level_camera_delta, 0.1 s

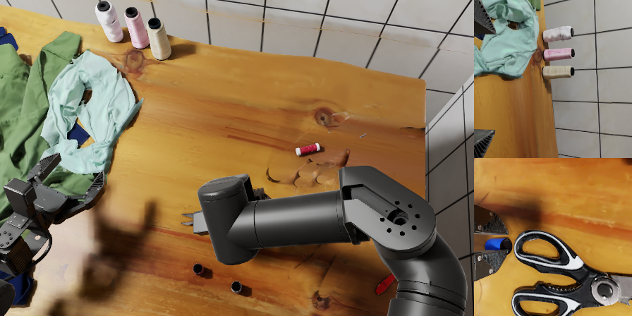R 92 929 236, 35 94 1, -4 0 100, 21. L -341 825 375, 35 26 90, 93 3 -37, 108. Camera 949, 0 91 42, 100 0 0

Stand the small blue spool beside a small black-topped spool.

R498482497500500508487 L500500500
